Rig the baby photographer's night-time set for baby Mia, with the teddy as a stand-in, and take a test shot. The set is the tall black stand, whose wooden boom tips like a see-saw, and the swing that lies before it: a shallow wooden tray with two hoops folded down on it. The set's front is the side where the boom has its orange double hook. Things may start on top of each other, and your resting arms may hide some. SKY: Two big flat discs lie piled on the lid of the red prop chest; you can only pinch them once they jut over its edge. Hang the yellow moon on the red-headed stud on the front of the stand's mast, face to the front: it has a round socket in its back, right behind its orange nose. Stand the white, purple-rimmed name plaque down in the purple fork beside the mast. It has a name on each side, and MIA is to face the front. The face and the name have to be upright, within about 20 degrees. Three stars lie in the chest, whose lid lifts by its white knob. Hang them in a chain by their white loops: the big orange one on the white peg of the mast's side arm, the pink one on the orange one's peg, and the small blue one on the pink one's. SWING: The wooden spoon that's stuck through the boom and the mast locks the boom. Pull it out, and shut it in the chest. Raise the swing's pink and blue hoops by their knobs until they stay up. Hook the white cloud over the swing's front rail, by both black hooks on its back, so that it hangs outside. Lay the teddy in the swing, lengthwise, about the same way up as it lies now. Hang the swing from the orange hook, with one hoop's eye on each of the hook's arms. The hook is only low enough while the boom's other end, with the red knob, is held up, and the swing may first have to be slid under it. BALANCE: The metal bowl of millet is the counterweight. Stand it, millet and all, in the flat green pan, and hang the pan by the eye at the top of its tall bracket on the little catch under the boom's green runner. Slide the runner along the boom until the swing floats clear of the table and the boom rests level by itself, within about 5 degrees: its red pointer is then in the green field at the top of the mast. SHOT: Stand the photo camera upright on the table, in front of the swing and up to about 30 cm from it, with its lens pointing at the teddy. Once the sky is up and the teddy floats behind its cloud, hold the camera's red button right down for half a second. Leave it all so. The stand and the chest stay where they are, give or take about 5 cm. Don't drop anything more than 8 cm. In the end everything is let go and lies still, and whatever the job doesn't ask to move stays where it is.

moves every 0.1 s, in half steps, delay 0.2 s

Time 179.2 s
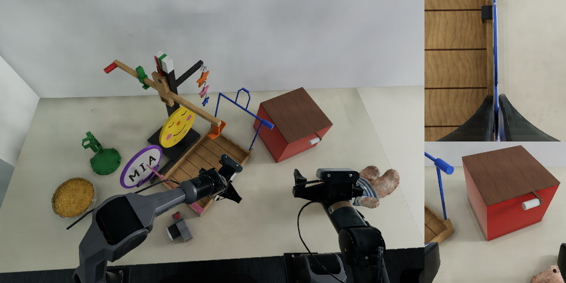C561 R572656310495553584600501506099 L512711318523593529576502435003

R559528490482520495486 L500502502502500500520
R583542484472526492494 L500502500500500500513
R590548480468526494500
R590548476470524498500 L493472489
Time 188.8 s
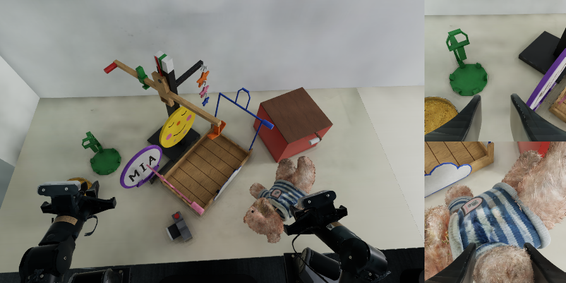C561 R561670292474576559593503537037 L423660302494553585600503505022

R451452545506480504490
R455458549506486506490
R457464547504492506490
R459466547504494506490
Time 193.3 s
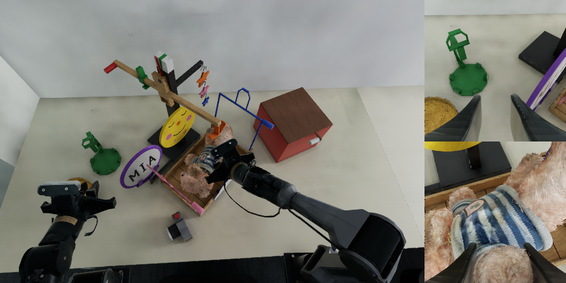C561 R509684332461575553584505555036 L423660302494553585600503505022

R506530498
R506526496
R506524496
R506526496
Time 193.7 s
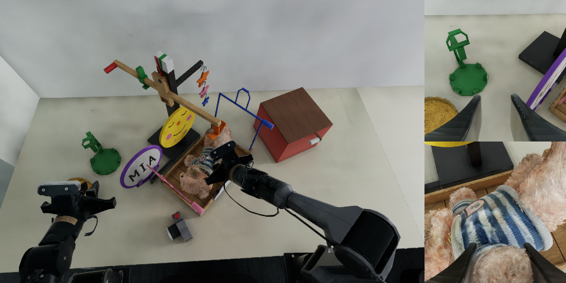C561 R509688332461575553583505555036 L423660302494553585600503505022

R506526496
R506526496
R506526496
R508520497
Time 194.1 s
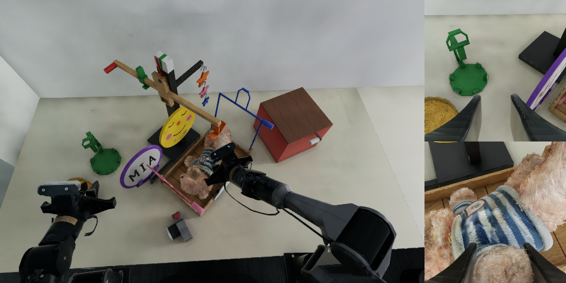C561 R509691332461575554584505555036 L423660302494553585600503505022

R508516495
R510514495498502494490
R512514495498502494490
R512514495498502494490
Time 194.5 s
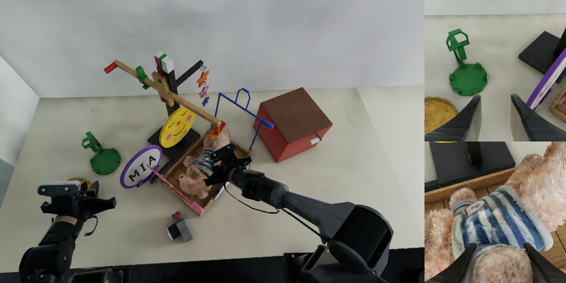C561 R508692332460574554584506555036 L423660302494553585600503505022

R514514495498502494490
R514514495498502494490
R512512497498500494490
R510510497498500494490
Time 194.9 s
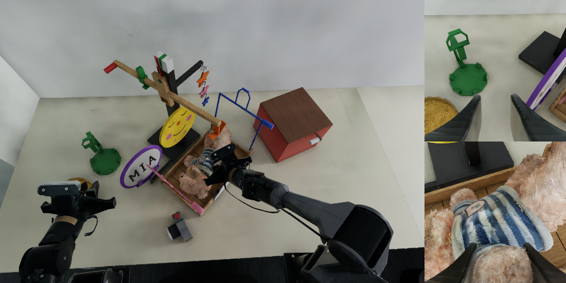C561 R508692333460574554584507553036 L423660302494553585600503505022

R508510497498498494490
R506508496498498494490
R506508496500498494490
R506506498500498494490
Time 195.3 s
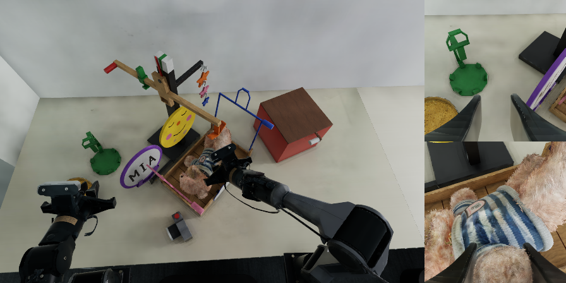C561 R509692332460574554585507553036 L423660302494553585600503505022

R506506498
R506506498
R506506498
R506506498
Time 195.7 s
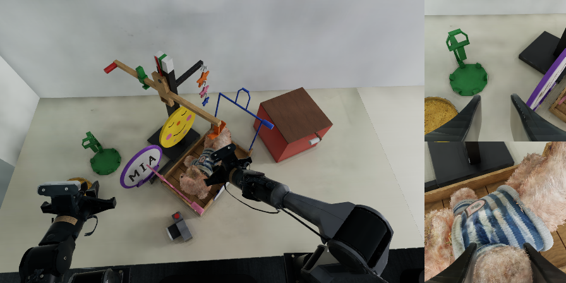C561 R509692332460574554584507553036 L423660302494553585600503505022

R506506498
R506506498
R504504498
R504504500
R504504500
R504504500
R504504500498500498540 L500494532505492488519
R504504500498500498540 L500488562512486475519
R511480485498500500537 L500480594519478461509
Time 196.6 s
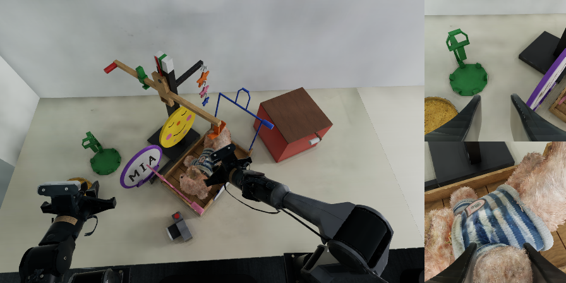C561 R509692332461574554584505554039 L423660303494552585600502506026

R500436472501506516517 L498472614523476453500
R505404462507502518463 L500468622528474448500
R509388458511500519460 L500466626528474448500
R524378476524492508476 L500468626530476444500
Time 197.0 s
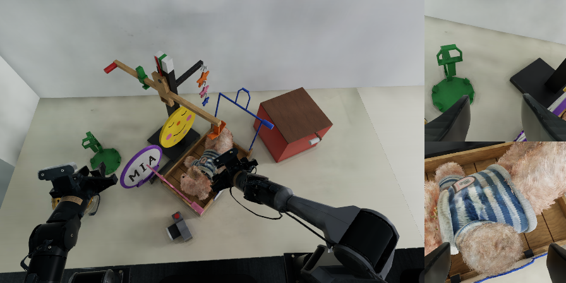C561 R515693328468579552583497556072 L423658317494546588597481516040

R537372490534484496495 L500468626532478444500
R549380521543484483500 L498472624532480446500
R557390544546484471500 L498468624534480442500
R562404564545486463500 L496470624536482440500
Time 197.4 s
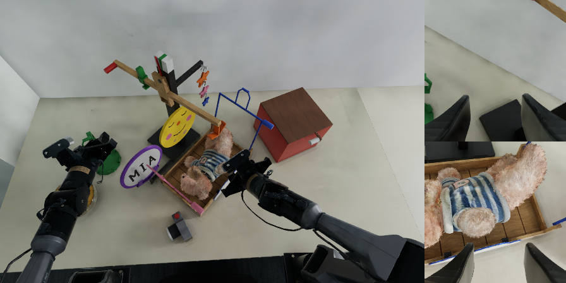C561 R523678323470575559578484560041 L423656338494535593583450524040

R565406578545488459500 L496472624538486440500
R564414586541490457500 L496474620540490443500
R566422591539492456500 L498474616540492445500
R558446590529494462500 L499476610542494445500
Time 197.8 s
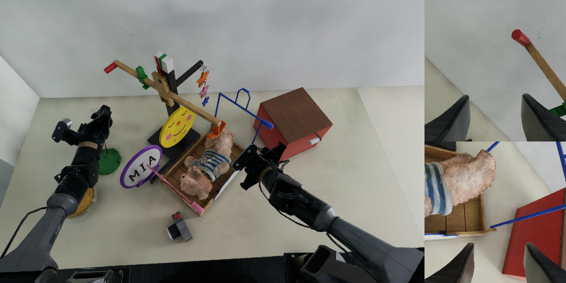C561 R536668331486569571560449561040 L422652359492520598558421521040

R550470586518494465500 L499480606544494447500
R520476559513494485500 L498484594541496451500
R494472536512494505500 L497488582539496454500
R476468522511496517500 L497490550526496470500
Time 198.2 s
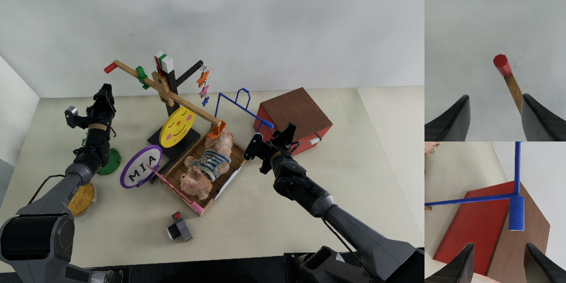C561 R549665343505563577538427557040 L422651377491500600531405503040

R475466518511496521500 L496492524515498485500
R475466516511496521500 L495492508506498494500
R475468514511498521500 L496492506
R477472511509498519500 L496496504
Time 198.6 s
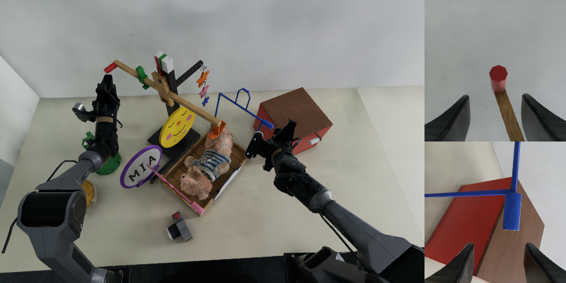C561 R550665346506563578534425557040 L422650385488489599515402491040

R486480505505500512500 L496498504
R494488504504500506500 L498500504
R500494500
hold
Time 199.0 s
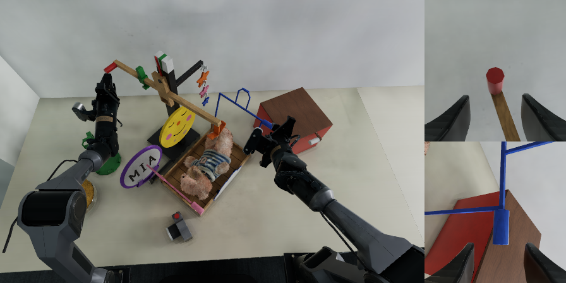C561 R547663347501560580538426555040 L422650386488488599514402490040

hold
hold
hold
hold
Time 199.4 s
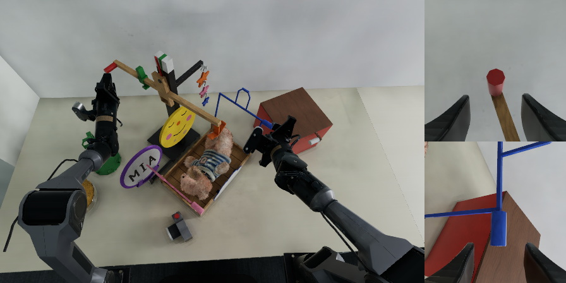C561 R547662347501560580540426555040 L422650386487488598514402489040

L499496520
L496492534
L495494540
L494502528
L494506524
L492506524
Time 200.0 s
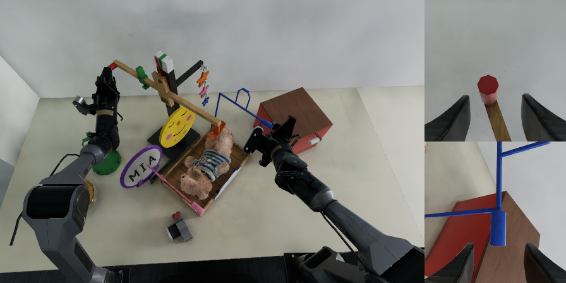C561 R547662347501560580540426554040 L422648391488485598514402487040

L492504524
L493504520
L493504518
L493506518
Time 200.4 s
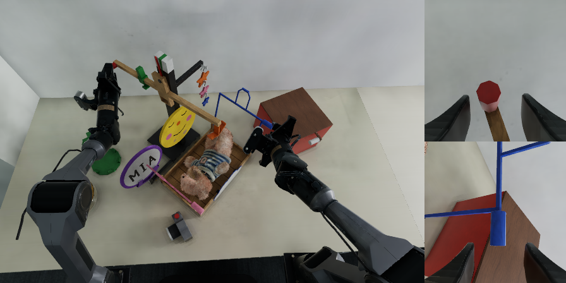C561 R547662347501560580540426554040 L422647395488486598514402487040

L493504518
L491506513
L491506507
L492508503
